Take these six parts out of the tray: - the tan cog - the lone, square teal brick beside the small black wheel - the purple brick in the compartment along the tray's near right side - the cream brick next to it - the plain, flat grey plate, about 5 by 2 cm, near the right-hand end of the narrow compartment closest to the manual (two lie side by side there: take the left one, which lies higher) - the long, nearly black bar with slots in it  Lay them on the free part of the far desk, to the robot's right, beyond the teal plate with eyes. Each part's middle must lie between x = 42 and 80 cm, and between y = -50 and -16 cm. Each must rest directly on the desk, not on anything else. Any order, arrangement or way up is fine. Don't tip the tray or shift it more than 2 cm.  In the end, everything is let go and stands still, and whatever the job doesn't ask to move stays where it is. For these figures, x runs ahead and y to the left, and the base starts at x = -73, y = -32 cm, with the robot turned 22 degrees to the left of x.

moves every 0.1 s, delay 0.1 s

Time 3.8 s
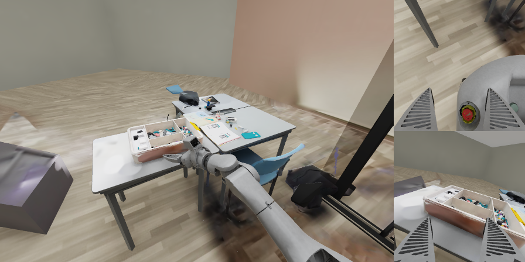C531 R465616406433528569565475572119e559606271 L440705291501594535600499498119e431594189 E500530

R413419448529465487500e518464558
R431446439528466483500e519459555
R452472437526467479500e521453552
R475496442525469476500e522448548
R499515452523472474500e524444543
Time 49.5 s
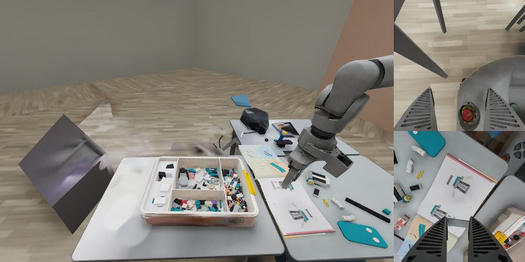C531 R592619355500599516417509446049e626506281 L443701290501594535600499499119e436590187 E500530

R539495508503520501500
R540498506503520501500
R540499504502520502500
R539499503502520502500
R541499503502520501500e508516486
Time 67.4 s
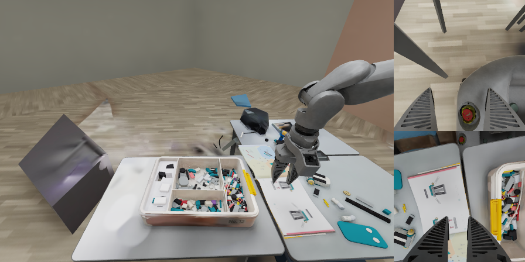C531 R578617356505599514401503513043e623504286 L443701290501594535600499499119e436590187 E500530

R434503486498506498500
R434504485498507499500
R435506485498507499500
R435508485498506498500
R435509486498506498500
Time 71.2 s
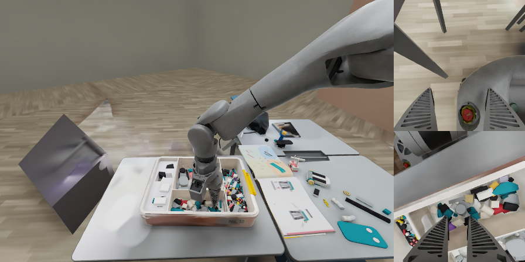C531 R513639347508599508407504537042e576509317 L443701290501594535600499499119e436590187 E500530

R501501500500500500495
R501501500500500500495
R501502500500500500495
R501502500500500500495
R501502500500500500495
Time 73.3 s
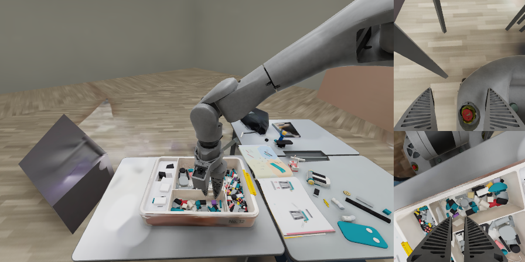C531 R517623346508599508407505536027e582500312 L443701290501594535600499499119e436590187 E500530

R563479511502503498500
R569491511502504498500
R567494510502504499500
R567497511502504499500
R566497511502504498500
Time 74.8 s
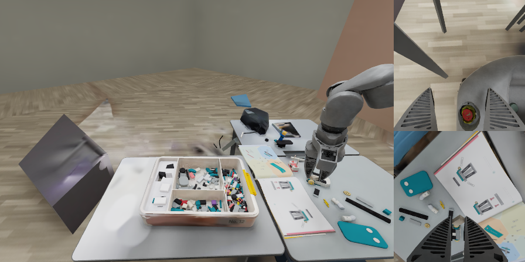C531 R620617362523596514416513553027e628505278 L443701290501594535600499499119e436590187 E500530

R570500511502504498500e510528493
R570503508501504498500e508532497
R571512502500506498500
R570514504501505498500
R566522506501503498500
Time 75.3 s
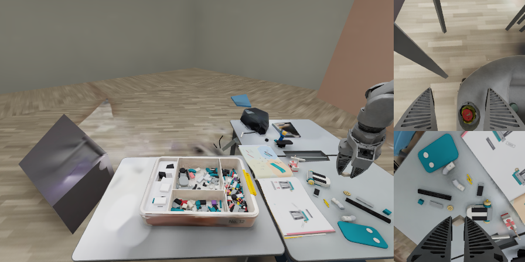C531 R655618367528595516421514559027e631515277 L443701290501594535600499499119e436590187 E500530

R562530505500503498500
R544541502
R528547499
R512541497
R504533496
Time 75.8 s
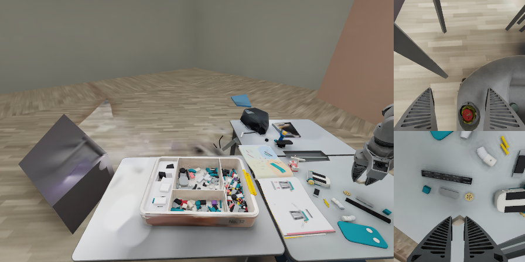C531 R677634370530594517423514562027e627525286 L443701290501594535600499499119e436590187 E500530

R500521499
R500515500
R500508502
R500506502
R499504502
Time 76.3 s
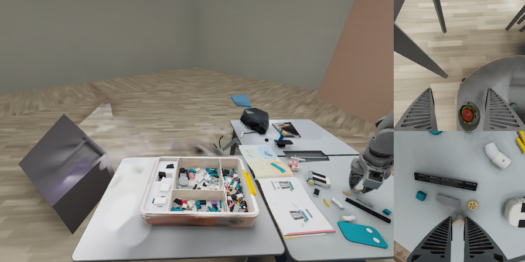C531 R678642369531594515423515562027e626530288 L443701290501594535600499499119e436590187 E500530

R499502502
R498501502501500500515
R498500502501500500515
R500499502500500500510
R501498502e499504501
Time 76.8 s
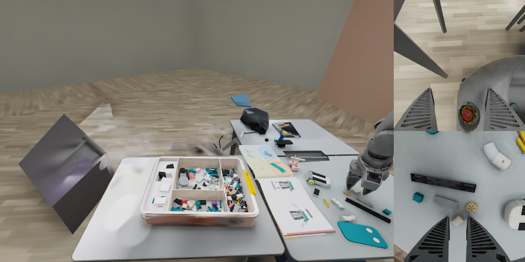C531 R678644370531594516423515562040e626531288 L443701290501594535600499499119e436590187 E500530

hold
R501501497
R500501498
hold
hold
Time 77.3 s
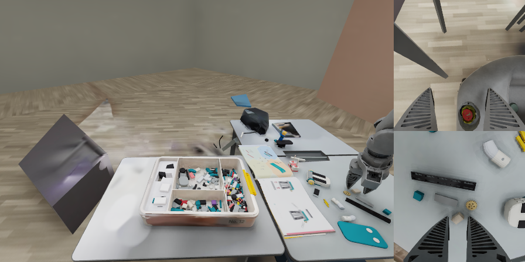C531 R678643370531594516423515562041e626531288 L443701290501594535600499499119e436590187 E500530

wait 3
R500492499
R501485499
R497468501
R494457500
R475450500500497501500
R457450498499494502500
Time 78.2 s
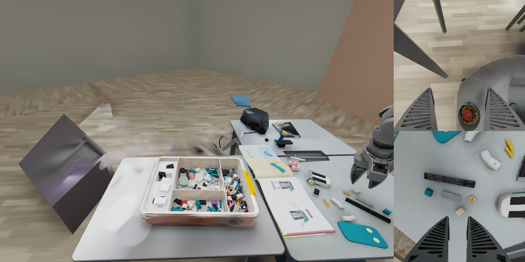C531 R676631369532594514423517561041e627525285 L443701290501594535600499499119e436590187 E500530

R439462498499492503500
R431475496498491503500
R427487495498491503495
R428493494498492503495
R428497492497492503495
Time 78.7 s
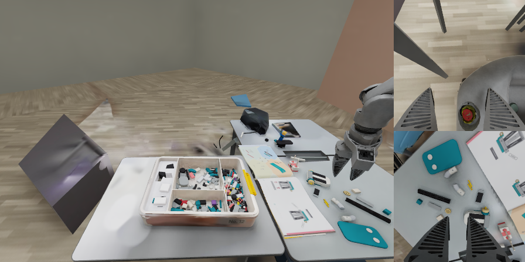C531 R645619365526596513414516549038e630515278 L443701290501594535600499499119e436590187 E500530

R428498492497492502500
R427497493497492502500
R427497493497491502500
R429499492497491501500
R428501489497491501500
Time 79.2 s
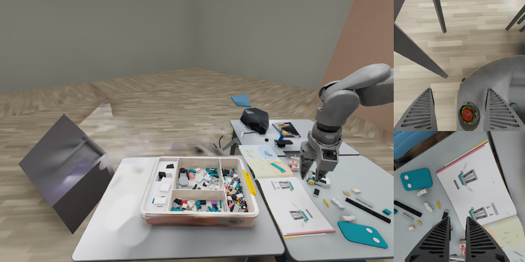C531 R608618361520597511408515535035e626509283 L443701290501594535600499499119e436590187 E500530

R428501489496492502500
R429501489496492502500e471480529
R430502489496491501500e466480530
R429501490496491501500
R428502490496491501500
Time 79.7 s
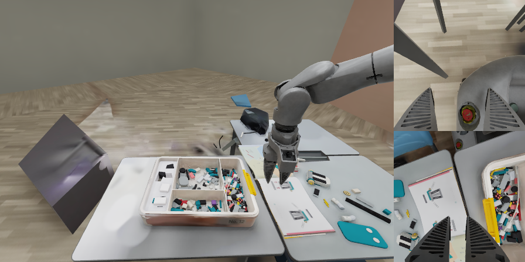C531 R572617356515599507403513520035e614502295 L443701290501594535600499499119e436590187 E500530

R430505489496492501500
R430506489497492501500
R431508489497492501500e450498526
R438509489496492501500e452499522
R443507492497493501500
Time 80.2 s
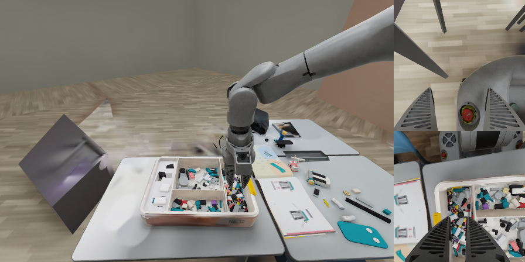C531 R537619351511599503401511506035e594500309 L443701290501594535600499499119e436590187 E500530

R457507493498495500500
R469507494498497500500
R480505496
R486504497e485496502
R491502498e488493500
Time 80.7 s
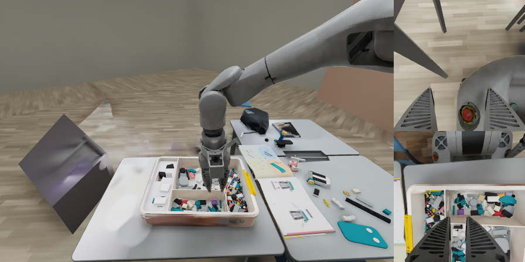C531 R519622348509600501400509499035e580503314 L443701290501594535600499499119e436590187 E500530

R494500501
R497499501
R498499500
hold
hold
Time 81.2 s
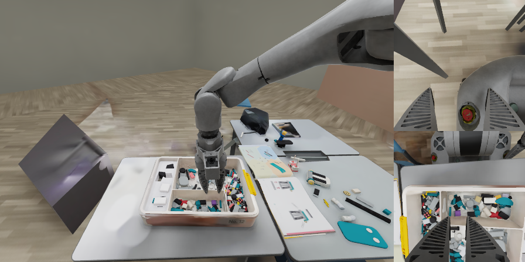C531 R517622348510600501400510499035e577502315 L443701290501594535600499499119e436590187 E500530

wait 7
R501508500501500500495
R502515500501499500495
R504526499
R505535499
R505533499
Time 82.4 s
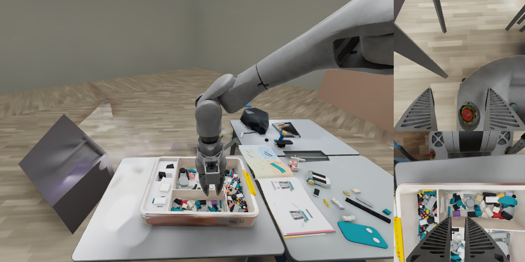C531 R517628349509600502400509499030e577504315 L443701290501594535600499499119e436590187 E500530

R504527501
R503520502
R502516501
R502511500
R502509500
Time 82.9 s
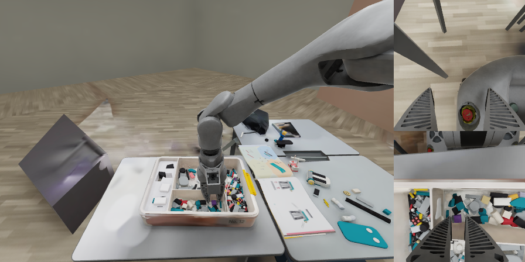C531 R519638350509600502400509499030e576510317 L443701290501594535600499499119e436590187 E500530

R501507500
R501506500
R501505500
R501504500
R501503500500499500495
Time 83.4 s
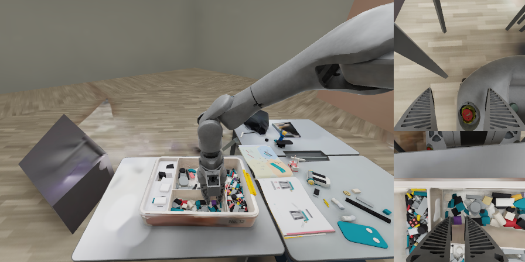C531 R519640350509600502400509499030e576511317 L443701290501594535600499499119e436590187 E500530

R501503500500499500495
R502502499500500500494
R502502499500500500494
R501502499500500500494
R501501500500499500494
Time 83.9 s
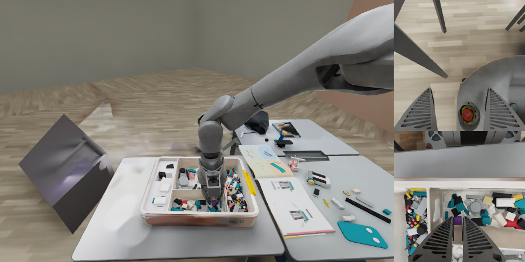C531 R519641350509600502400509499020e576512317 L443701290501594535600499499119e436590187 E500530

R501501499500499500494
R501501499499500500494
R501501499499500500495
R501501499500500500495
R501502497500499500495
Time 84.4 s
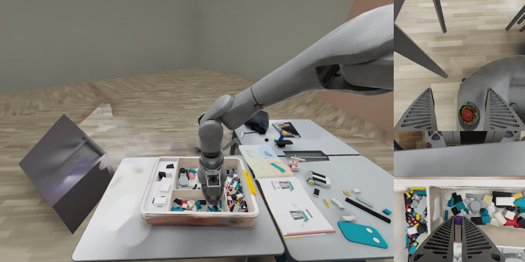C531 R519641350509600502400509499015e576512317 L443701290501594535600499499119e436590187 E500530

R501501498500499500507
hold
hold
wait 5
R501494499
R502487499
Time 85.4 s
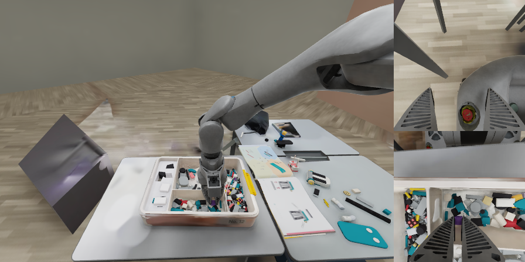C531 R519641350508600502400508498015e576511317 L443701290501594535600499499119e436590187 E500530

R501474497
R499464495
R506452498
R514445501
R539458504501498500500
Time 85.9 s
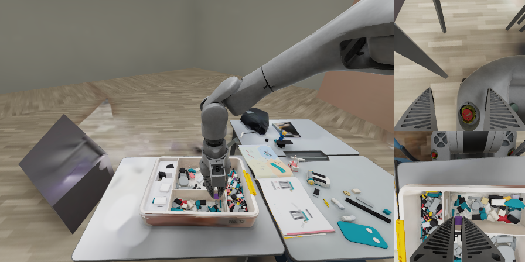C531 R521626348509600501400509498015e581502314 L443701290501594535600499499119e436590187 E500530

R560475505501496499500
R571489505500495499500
R569494505500494500500
R570498503501493500500
R570499502501493499500
